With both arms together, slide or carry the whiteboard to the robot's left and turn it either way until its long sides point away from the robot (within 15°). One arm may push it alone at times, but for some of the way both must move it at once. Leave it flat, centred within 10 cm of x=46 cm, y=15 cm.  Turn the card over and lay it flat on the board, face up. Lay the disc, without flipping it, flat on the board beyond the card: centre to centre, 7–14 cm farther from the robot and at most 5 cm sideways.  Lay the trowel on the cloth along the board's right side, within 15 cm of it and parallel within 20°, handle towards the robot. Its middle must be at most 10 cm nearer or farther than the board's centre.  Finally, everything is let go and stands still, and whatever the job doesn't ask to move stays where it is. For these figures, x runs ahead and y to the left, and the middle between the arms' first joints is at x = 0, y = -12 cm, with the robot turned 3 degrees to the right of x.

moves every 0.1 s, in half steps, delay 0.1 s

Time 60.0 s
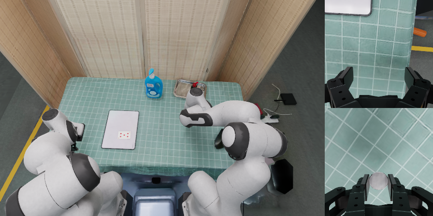C558 R544779396500600499418500443026e576644310 L379761348499600498502498400072e433632269

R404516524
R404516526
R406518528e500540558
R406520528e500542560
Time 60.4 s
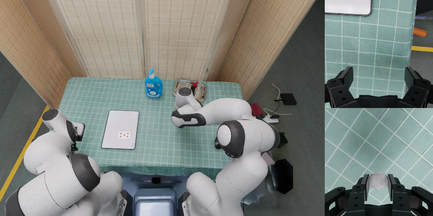C558 R528779396500600500418500443026e573646315 L379761348499600498502498400072e433632269

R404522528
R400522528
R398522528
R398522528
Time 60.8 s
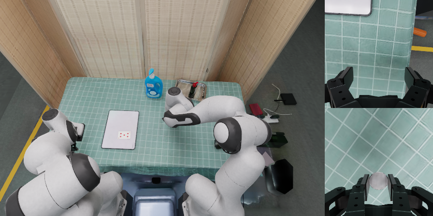C558 R513780397500600499418500443026e570649321 L379761348499600498502498400072e433632269

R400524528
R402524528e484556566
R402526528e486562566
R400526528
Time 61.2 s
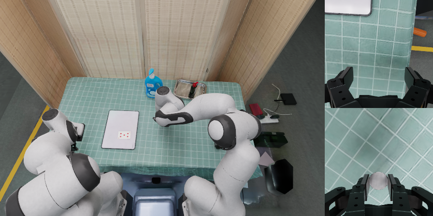C558 R501780398500600500418500443026e566653325 L379761348499600498502498400072e433632269

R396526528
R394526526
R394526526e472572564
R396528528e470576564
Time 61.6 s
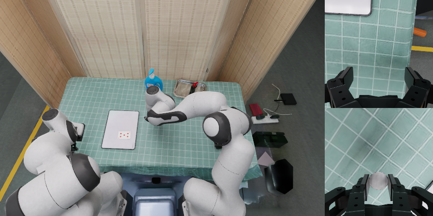C558 R485781399500600499418500443026e562659332 L379761348499600498502498400072e433632269

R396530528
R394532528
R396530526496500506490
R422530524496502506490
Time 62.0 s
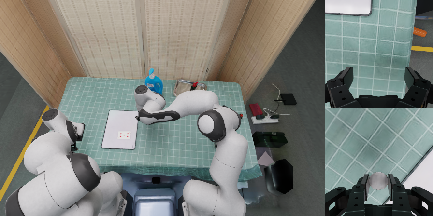C558 R473781400501600500419501442026e558665337 L379761348499600498502498400072e433632269

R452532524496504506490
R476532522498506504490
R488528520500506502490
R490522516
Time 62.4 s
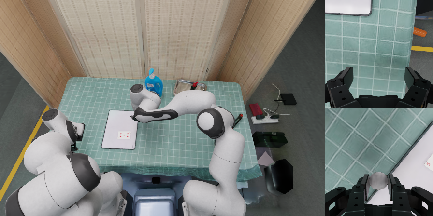C558 R466782401498600498419498441026e558672342 L379761348499600498502498400072e433632269

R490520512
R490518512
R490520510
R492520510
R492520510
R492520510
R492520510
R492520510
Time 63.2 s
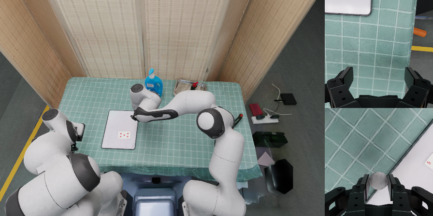C558 R466783402498600498419498441026e558673343 L379761348499600498502498400072e433632269

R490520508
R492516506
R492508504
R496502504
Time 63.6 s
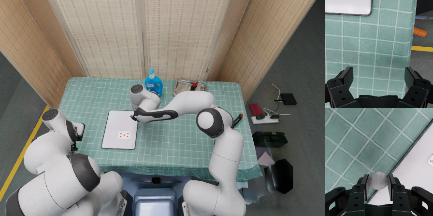C558 R465785402498600498419497442026e558675344 L379761348499600498502498400072e433632269

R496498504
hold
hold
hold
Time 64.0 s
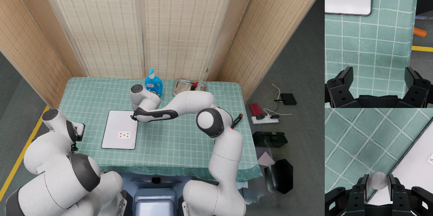C558 R465785403498600498418497442026e558676344 L379761348499600498502498400072e433632269

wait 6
R496502500500498500490
R492504498502494502490
R478504498504484504490
R464504496506476506490
R448506496508464510490
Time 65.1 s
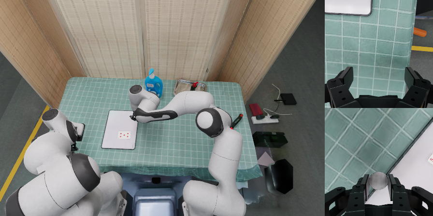C558 R464785403498600500420499440026e558677345 L379761348499600498502498400072e433632269

R438508496510454512490
R434510496510450514490
R432510496508448514490
R432516498508450514490
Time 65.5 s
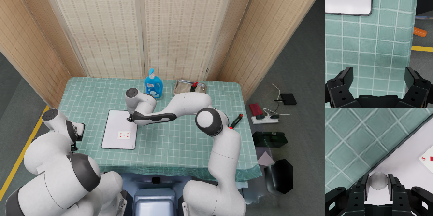C558 R455786402494600506434501424026e557683347 L379761348499600498502498400072e433632269

R436522498506454514490
R452520498504464510490
R462524498500472508490
R470524498500478506490
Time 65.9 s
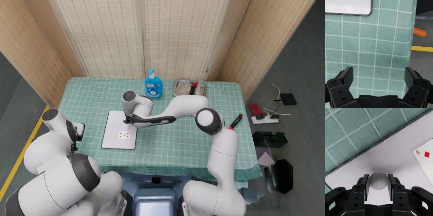C558 R448789402489599509447502416026e557691350 L379761348499600498502498400072e433632269

R472520498500480506490
R476518496500482506490
R480514496498484506490
R484514496498486504490
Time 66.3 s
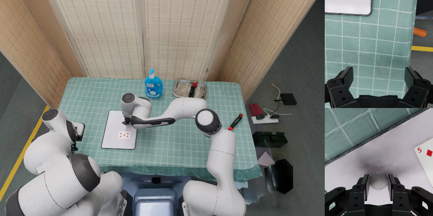C558 R445793402487599509451501413026e558699352 L379761348499600498502498400072e433632269

R486512498500486504490e508546506
R486510496500486504490
R488508494498488504490
R492504494498488504490
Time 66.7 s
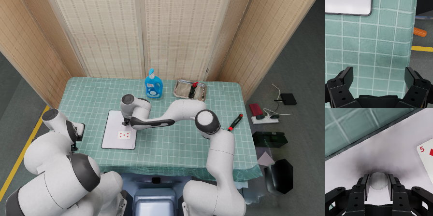C558 R443796402487599509453502412026e558703353 L379761348499600498502498400072e433632269

R496500496498490502490
R496500494498490502490e510520502
R496500494500490502490e510518502
R496500494500490502490
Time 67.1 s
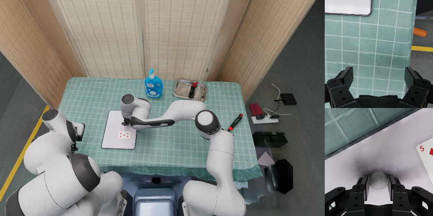C558 R443796402487599509453502412026e558705353 L379761348499600498502498400072e433632269

R498500494498490504490
R498500494498490504490
R498500494498490504490
R498500494498490502490
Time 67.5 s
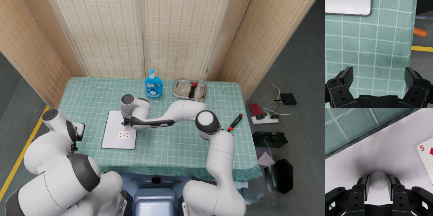C558 R443796403487599509453501412026e558706353 L379761348499600498502498400072e433632269

R498500494498490502490
R498500494500490502490
R498500494500490502490
R498500494500490502490
R498500494500490502490
R498500494500490502490
R498500492498490502490
R500500492498492502490
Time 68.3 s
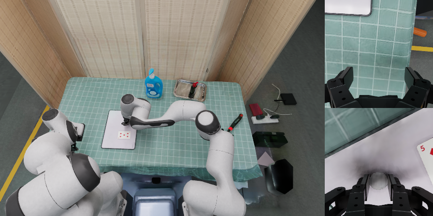C558 R443796403486599509455502411026e558706353 L379761348499600498502498400072e433632268

R500500494
R500500494
R500500494
R500500494
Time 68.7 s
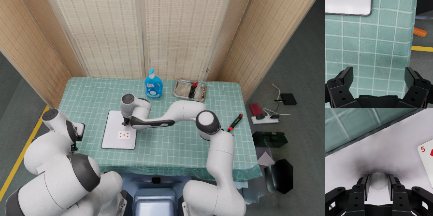C558 R443796403486599508456501410026e558707353 L379761348499600498502498400072e433632268

R500500494498498502524
R500500494498500502524
R500500494500500502524
R500498496500500502517
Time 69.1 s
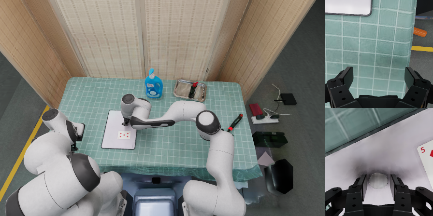C558 R443796402486599508457501410038e558707353 L379761348499600498502498400072e433632268

R500494498500500500509
R500492500
R502492500
R502492500
R500492500
R500492500
R502492500
R502492500
R504480500
R508468500
R526442500
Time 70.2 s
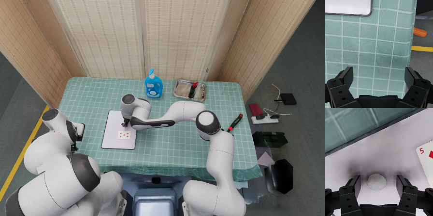C558 R442797402485599507457500410051e559708353 L379761348499600498502498400072e433632268

R546420498
R574410496500504498500
R596410494500508496500e592442480
R610430490498514494500e596442476
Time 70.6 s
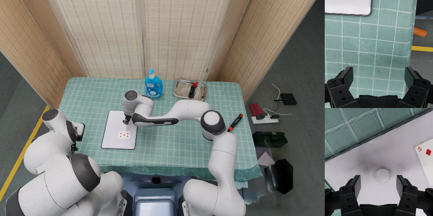C558 R448786404483598508455499411051e566705352 L379761348499600498502498400072e433632268

R614452484496520494500
R584474478496518494500
R582488476496522492506
R582492476496524492506
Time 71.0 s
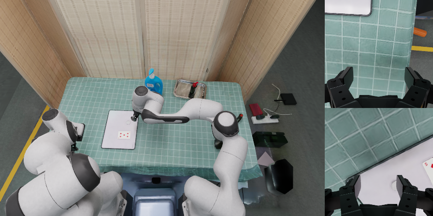C558 R462781405484598507448498414053e579702349 L379761348499600498502498400072e433632268

R592492478496530490506
R604492482494532490500
R612490482494534490500
R612490482494534490500
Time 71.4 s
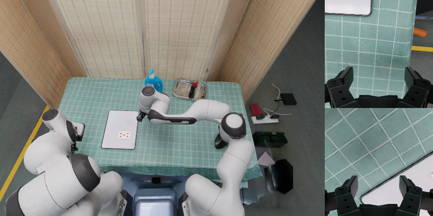C558 R473781404486599507439497421059e586700346 L379761348499600498502498400072e433632268

R612490480494534490500e556428454
R610492478494534490500e550424454
R608494480494534490505
R608496482496536490505
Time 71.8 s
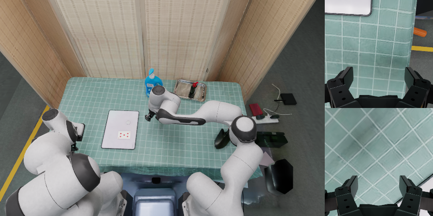C558 R488781404489599505428495431060e596696341 L379761348499600498502498400072e433632268

R608498482496536490506
R612500486496536488500e480334436
R620496490498536484500
R622494494498538484500
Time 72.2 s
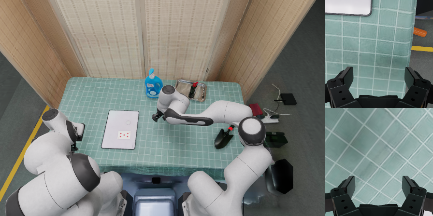C558 R501781403489599502419492442067e600686334 L379761348499600498502498400072e433632268

R620494492500538484500e462360434
R618496492498538486500e460372436
R620496492498538486505
R620494492498538488505
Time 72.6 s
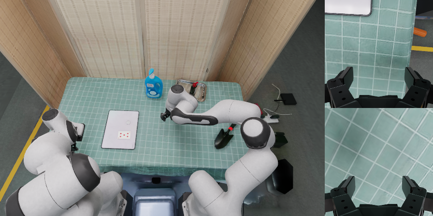C558 R517782403493600500411494456067e600673327 L379761348499600498502498400072e433632268

R618492494500538488500e464406442
R614494492498540490500e460412446
R614496492500540490500
R614492494500538490500
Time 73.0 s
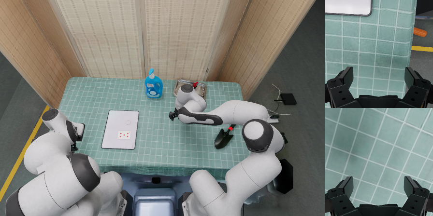C558 R532782403495600499405495470072e599665321 L379761348499600498502498400072e433632268

R614490494502538492500e454424450
R614492494502540494500e452428454
R616492494502538494500
R616488494504536492500
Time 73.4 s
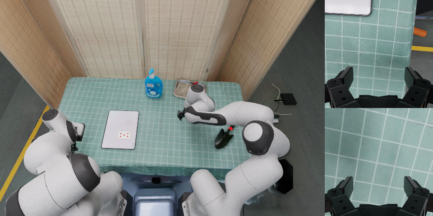C558 R548783403496600498401495489072e598659315 L379761348499600498502498400072e433632268

R614486496504536492500e452442462
R614486496504536494500e452444466
R614486496504536494500
R614482498504536492500
